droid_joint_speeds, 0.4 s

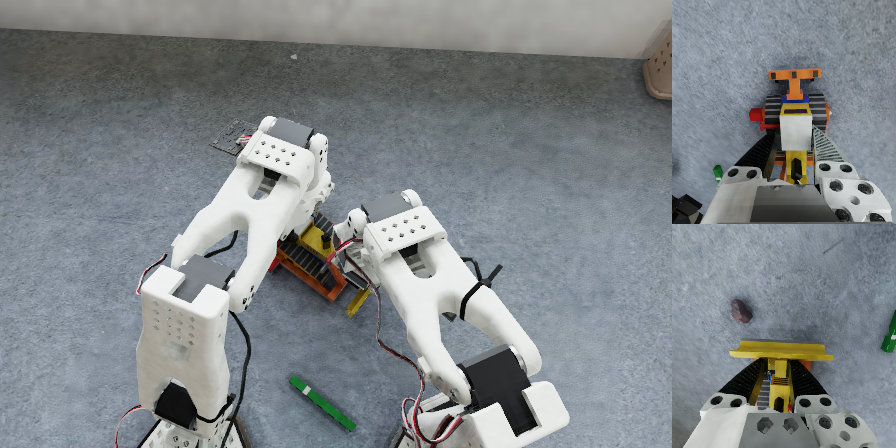R joints -26 -5 25 67 123, 163 -34 54, 4 2 -100, -82 57 -3, 9. L joints 18 28 -19 84 -11, 225 29 51, -5 1 -100, 83 -56 -5, 25. Camera -2 0 553, 41 -1 -91, 3 -100 3

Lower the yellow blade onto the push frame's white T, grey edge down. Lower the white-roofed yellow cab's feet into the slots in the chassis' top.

[0.01, -0.03, 0.03, -0.01, 0.01, 1.00, 0.00, 0.00, 0.00, 0.00, 0.00, 1.00]
